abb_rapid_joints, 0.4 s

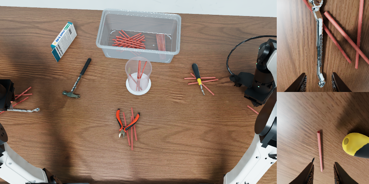R joints -18 122 91 -66 18 -66, 334 -418 57, -21 -25 -94, 75 -66 1, 25. L joints 32 112 80 -60 -1 -56, 286 453 70, -2 -1 -100, 100 2 -2, 29. Camera 1 -2 858, 40 1 -91, 4 -100 0
T_ROB_R: MoveAbsJ [-17.9,122.0,90.8,-66.2,18.5,-66.4], vmax, fine, tool0;
T_ROB_R: g_MoveTo 25.1;
T_ROB_L: MoveAbsJ [32.4,111.6,80.4,-60.3,-0.7,-56.0], vmax, fine, tool0;
T_ROB_L: g_MoveTo 29.3;

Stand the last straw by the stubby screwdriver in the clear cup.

T_ROB_R: MoveAbsJ [-17.9,124.6,85.5,-59.4,18.7,-67.1], vmax, fine, tool0;
T_ROB_R: g_MoveTo 24.9;
T_ROB_L: MoveAbsJ [32.4,111.6,80.3,-60.3,-0.7,-56.0], vmax, fine, tool0;
T_ROB_L: g_MoveTo 30.2;
